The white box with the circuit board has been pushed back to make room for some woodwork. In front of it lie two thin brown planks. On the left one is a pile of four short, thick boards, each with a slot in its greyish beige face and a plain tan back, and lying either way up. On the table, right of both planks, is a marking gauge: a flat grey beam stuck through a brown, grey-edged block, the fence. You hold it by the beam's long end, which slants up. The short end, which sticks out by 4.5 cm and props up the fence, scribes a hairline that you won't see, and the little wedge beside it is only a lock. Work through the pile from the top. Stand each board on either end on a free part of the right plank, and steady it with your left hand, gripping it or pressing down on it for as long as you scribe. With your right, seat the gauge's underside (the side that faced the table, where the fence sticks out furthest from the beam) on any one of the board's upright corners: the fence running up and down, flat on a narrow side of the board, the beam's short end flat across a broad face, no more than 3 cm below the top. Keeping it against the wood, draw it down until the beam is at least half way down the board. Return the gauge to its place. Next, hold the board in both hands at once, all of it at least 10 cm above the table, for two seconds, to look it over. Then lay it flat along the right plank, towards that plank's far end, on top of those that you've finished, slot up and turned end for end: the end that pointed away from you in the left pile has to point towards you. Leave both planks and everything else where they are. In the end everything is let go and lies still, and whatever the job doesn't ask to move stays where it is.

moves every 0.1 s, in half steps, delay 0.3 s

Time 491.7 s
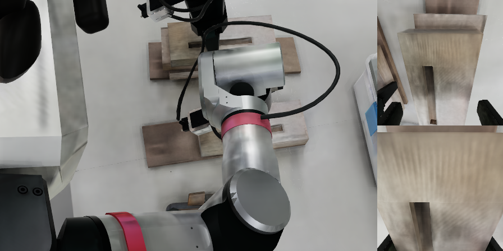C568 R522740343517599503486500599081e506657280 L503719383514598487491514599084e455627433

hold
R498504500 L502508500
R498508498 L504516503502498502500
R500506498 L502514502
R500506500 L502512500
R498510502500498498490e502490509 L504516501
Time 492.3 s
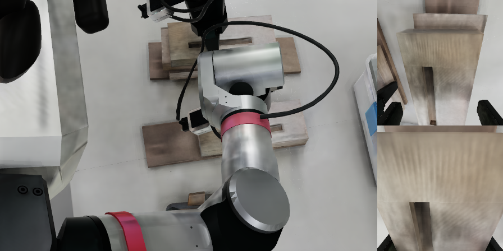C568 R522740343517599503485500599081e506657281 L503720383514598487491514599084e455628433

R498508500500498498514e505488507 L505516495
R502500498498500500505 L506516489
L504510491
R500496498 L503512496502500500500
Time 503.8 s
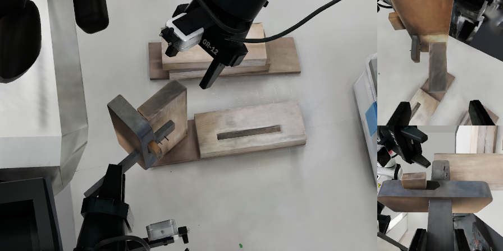C568 R465698308511502599500600498029e458652199 L492690347454577456431501573065e477625419

hold
hold
L495512493500500500479
L489524486500500500479
L474542475502500502488
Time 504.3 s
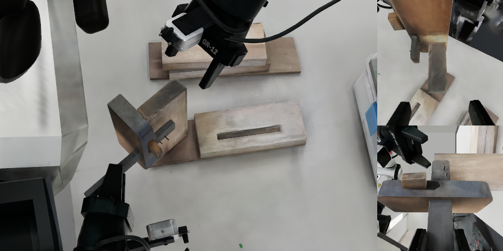C568 R465698309511502599500600498029e458652199 L492690347454577455431501573065e477625418

L467552469
L470544474
L478534479
L488520489500500502468
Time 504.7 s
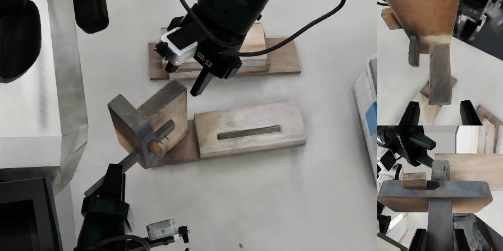C568 R465698309511502599500600498029e458652199 L490696343454577456431501572045e477627417

L494508497500500502468
L498502500502500500480
L500502500502500500485
L500502500500500500485
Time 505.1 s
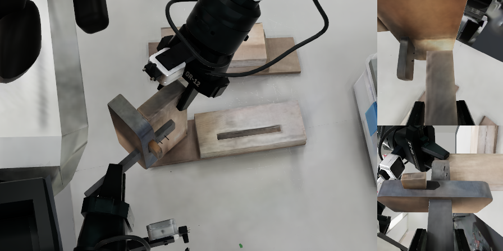C568 R465698309511502599500600498029e458652199 L486701340453577456431500573030e478631416

L500502500500500500485
R498498512
R495496524
R497496528500498500490 L500504500
R499498526 L500506500
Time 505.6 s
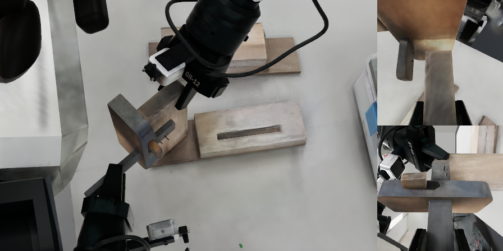C568 R465698309511502599500600498029e458653199 L486701340453577456431500573028e478631416

R500498520 L500504500
R504500513 L500504500
R503500507 L500504500
L500504500
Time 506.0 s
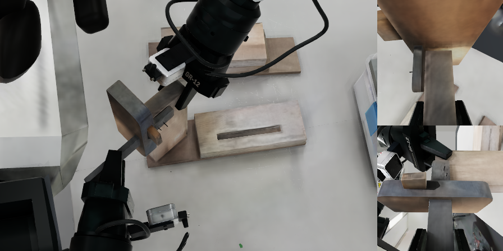C568 R465697314510502600500600498029e458656201 L486701340453577456431500573028e478631416

L500504500
L500504500
L500504500
L498504500
L498504500
L500504500
R500512502498500502490 L500504500
R502522502 L500504500
R502530500 L498504498
R500536498 L498504498
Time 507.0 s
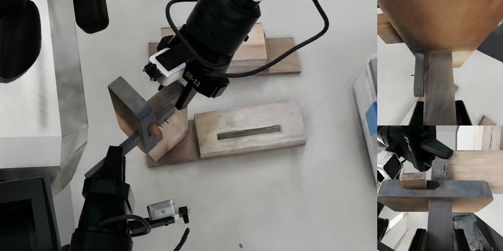C568 R465697315510501600500600499029e458657201 L486701340453577456431500573028e478631416

R504554501e499524516 L500504500
R506544503 L500504500
R505528505 L500504500
R506534503 L500504498
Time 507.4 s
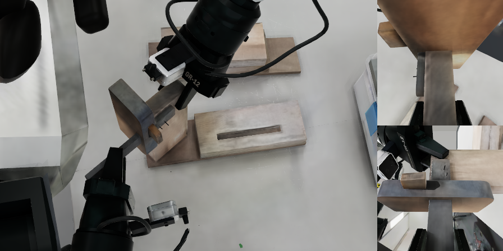C568 R465701316510501600499600499029e458659203 L486702340453577456432500573028e478631416

R504540499e500516512 L500504498
R506542501
R504532501
R504532503
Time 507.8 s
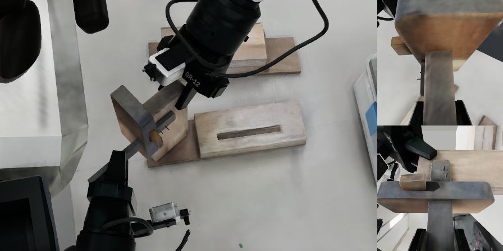C568 R465706316509501600500600499029e458662205 L486702340453577456432500573028e478631416

R504534501
R506534501
R504524501
R502522500
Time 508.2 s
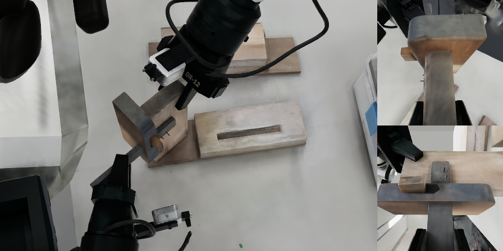C568 R466711317509501600500600499029e458666208 L486702340453577456432500573028e479631416

R502526498
R502526498
R502522498
R502520500
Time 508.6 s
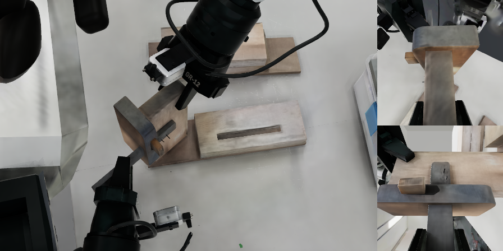C568 R466715317509501600500600499029e458668209 L486702340453577456432500573028e479631416

R502520500
R504518501
R504520501
R504520501
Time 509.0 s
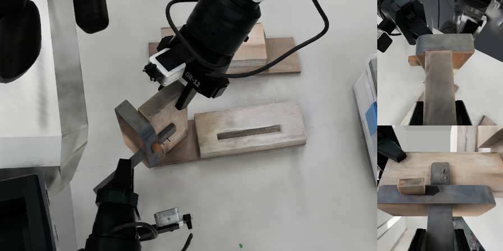C568 R466718317509501600500600499029e458670211 L486702340453577456432500573028e479631416

R502520498
R502518498
R502516498
R504512501
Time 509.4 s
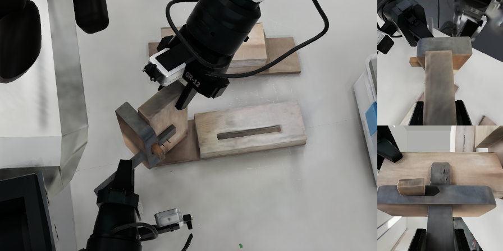C568 R466720317509501600500600499029e459671212 L486702340453577456432500573028e479631416

R504512501
R504514499
R502516498
R502516498
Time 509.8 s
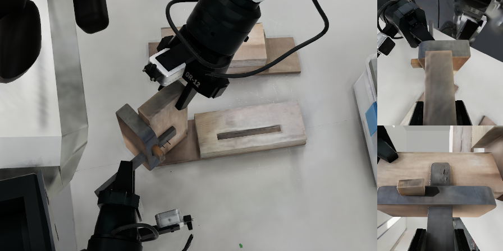C568 R466721318509501600500600499029e459672213 L486702340453577456432500573028e479631416

R502514498
R502514498
R502516498
R504516499
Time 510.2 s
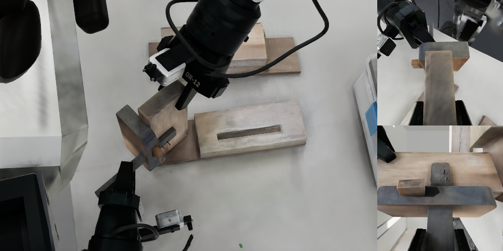C568 R466722318509501600500600499029e459672214 L486702340453577456432500573028e479631416

R504514499
R502512498
R502512498
R504510499
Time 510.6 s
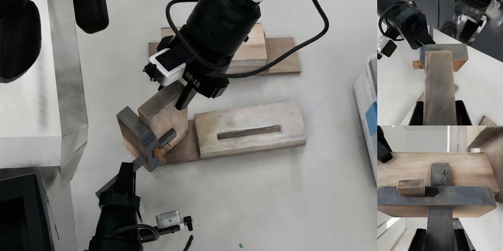C568 R466723318509501600500600499029e459673214 L486702340453577456432500573028e479631416

R504508499
R504508499
R502508498
R502508498
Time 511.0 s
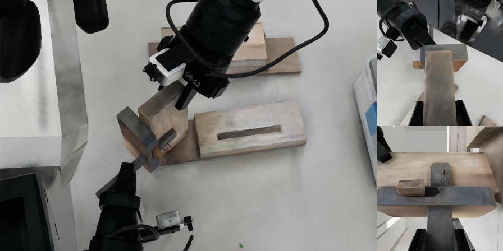C568 R466724318509501600500600499029e459673214 L486702340453577456432500573028e479631416

R504508499
R504508499
R504508499
R504508499
R502508498
R502508498
R507502485
R512496472
R519482447
R522470431496498499490
R525474434487490491490
R523476445481482484490
R525476456472472474490
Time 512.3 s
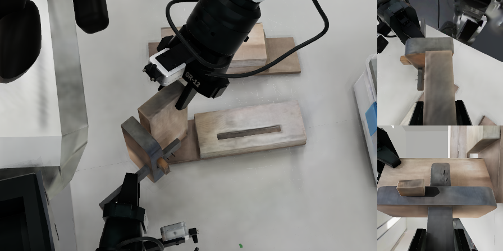C568 R469721310509502600499600498029e461667210 L486702340453577456432500573028e479631416

R526478458466464467490
R530476459464462464490 L500492500
R533476457462462464490 L500482500
R534478462463460462490 L499456504
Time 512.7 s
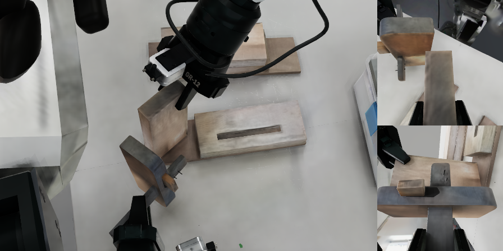C568 R474716300494518598515597483029e470652202 L486702340453577456432500573028e478631416

R536480464463460462490 L500436508
R536486474465462463490 L499438528
R538492481465462463490 L496446544
R540500494465460463490 L495462538
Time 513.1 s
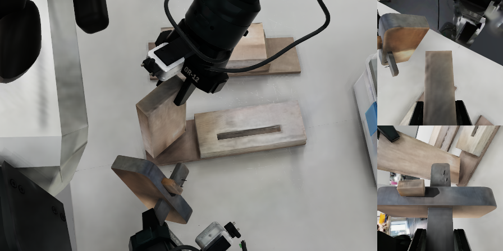C568 R479711292475548584546582467029e483631201 L485697340453576456431499573028e477628417

R545506501465460461490 L497474524
R543510510465460461490e550494544 L498486512
R544512517465460461490e550510548 L501492504
R543514521465458463490 L500494500e503482496
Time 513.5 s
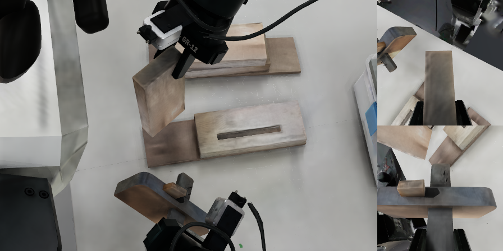C568 R487711288470575559574557465029e492620207 L485688347453577456431499572028e473622422

R542512523466458463490 L500494500e505480497
R541512520468460465490 L502496500
R539512518468462467490
R532522514473470472490e535534570
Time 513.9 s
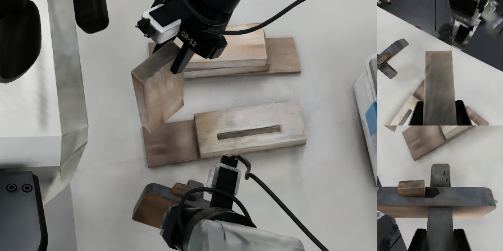C568 R495714290481594528594526479029e504620219 L484687348453577456431499573028e473620423

R524530513479476480490e522544555
R509542506490488490490
R503548505497496495490
R498546498
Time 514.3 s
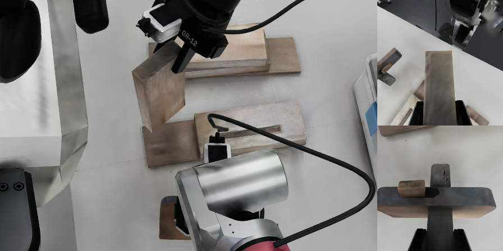C568 R503718293499600503600501501029e513624235 L485686348453577456431500573028e473620422

R498538500 Le503486496
R500522498500502502525e493526495 Le503486496
R498510498500502502525e494518491
R498504498500500502518
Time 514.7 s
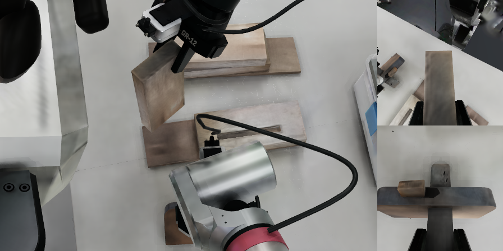C568 R504726294503600500600497505029e514631240 L485686348453577456431500573028e473619422

hold
hold
hold
hold
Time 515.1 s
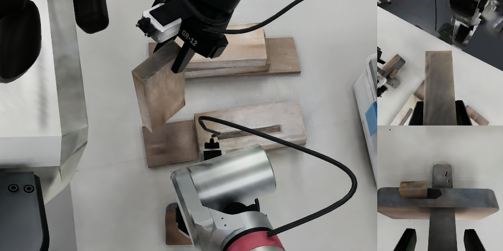C568 R504728294502600500600498505053e514634239 L485686348453577456431500573028e473618422

hold
hold
hold
hold
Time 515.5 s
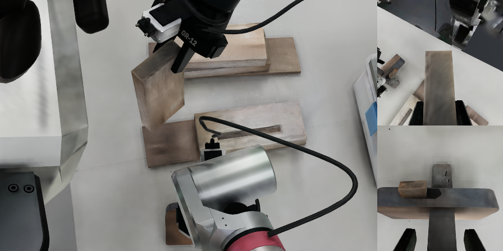C568 R504728294502600500600498505053e514634239 L485686348453577456431500573028e473618422

R500490500500500500533
R498478500500500500533
R500454502500500498519
R502438502
R503434505502494498500
R504434503500488500500
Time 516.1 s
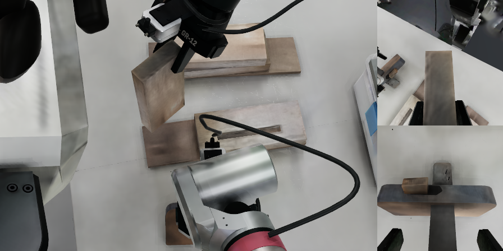C568 R503725293501600499600499505084e514632238 L485686348453577456431500573028e473617422

R505450505500478500500 L502502502499494506490
R509464508502470498500 L506502503500488510490
R509474508500458498500 L513506509500474520490e498504502
R510476510500448498500 L516506511498464530490
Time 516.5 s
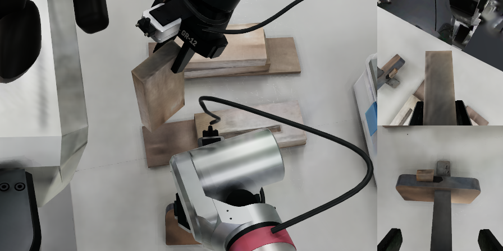C568 R504713294501600499599499512085e514624237 L485686348453576456431500572028e473618422

R510476512500438500500 L524508515499454536490
R514474513500430500500 L526510515497448544490
R515470515500428498500 L525512517497446546490
R515470517500428498500 L525512517497446546490
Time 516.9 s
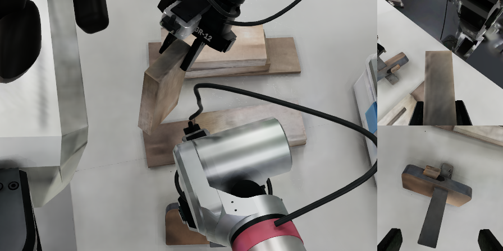C568 R505707295502600500589498545085e514619237 L488687349452568444418488557028e472619423

R512472525501426494500e502492509 L523512517497448544490
R508472532504426491500e504496511 L525512517497448544490
R501474545507426487500 L527512518497446546490
R500474553508428481500 L527514518497446546490
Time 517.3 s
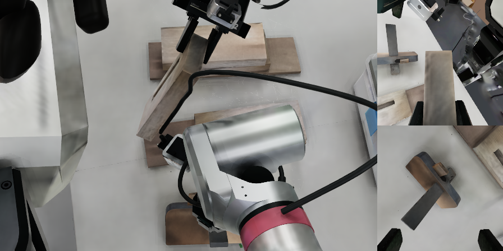C568 R508701299502600501552498586085e514615239 L494688352458551425411461523028e470624425

R496476562510428478500 L525514517497446544490
R493476568513428476500 L525512517497446544490
R493476568513428476500 L525512517497446546490
R493476568513428474500 L523512517497448546490
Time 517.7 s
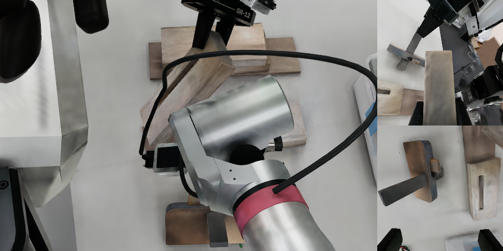C568 R509696308511599509499491600085e515614242 L501690355477538410426433491028e465628428

R491478566513430476500 L523512517496448544490
R490480563510432478500e504510511 L523510517496448544490e460500519
R494482554510442480500e503512507 L518510514496454540490
R493484547511452484500 L516506511496460532490
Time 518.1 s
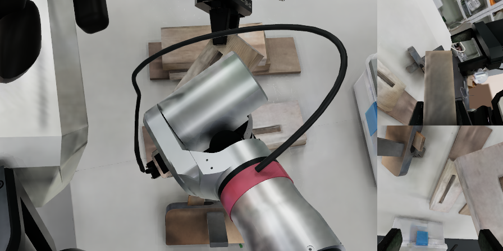C568 R508691322519594527446487583085e516612247 L507692359503533405460414469028e459628431

R496494540507462487500 L511504508497474524490
R499502535504470491500 L507502505499484516490
R503518529503482494500 L502500500498492508490
R505532525503492496500
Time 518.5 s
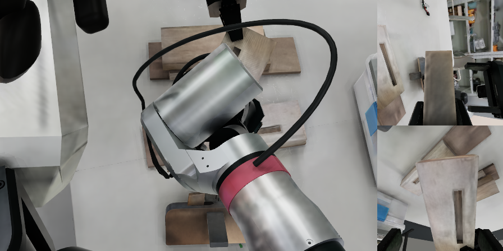C568 R507687333518589542416492553085e517613249 L512694362525534409495407464028e453627434

R502534519
R502528513
R501514506
R498506502
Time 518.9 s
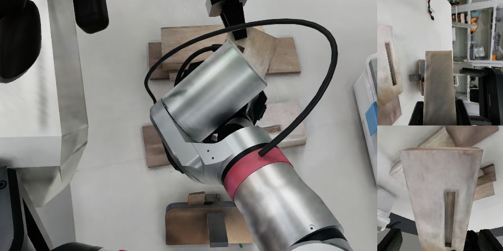C568 R508691339517587546410495543085e518616252 L513694362528535411502407464028e452626434

hold
hold
hold
hold
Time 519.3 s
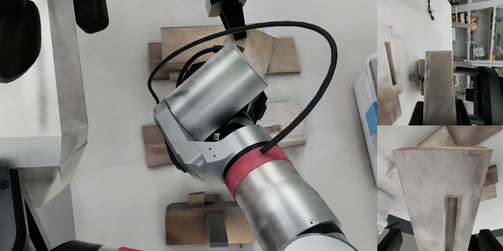C568 R508694340516587546410495542085e518618254 L512694362528535411502407464028e452626434

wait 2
R499506506498498498500
R500510512
R500512512499498496500
R507512507
R509514504
R510510502
R503510505500500502500
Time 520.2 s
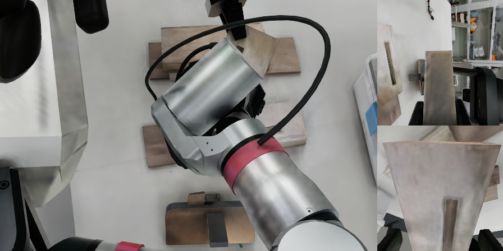C568 R508696342518587546409497541085e518620256 L512694362528535410502407464028e452626434

R503512507501498504500
R500514508504496509500
R500514508506496511500
R503512507506498513500
